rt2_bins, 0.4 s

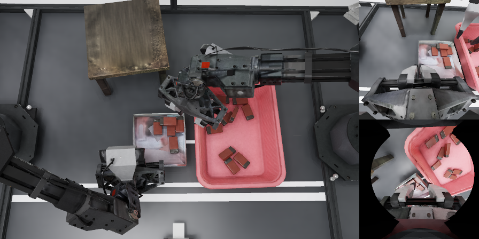R 48 -28 101, -9 5 -100, -53 -85 1, 36. L -31 110 54, 75 4 -66, 5 -100 0, 2. Camera -172 0 795, 29 -1 -96, 0 -100 1

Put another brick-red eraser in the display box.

0 125 106 126 125 120 70 101 128 128 128 128 128 128 255
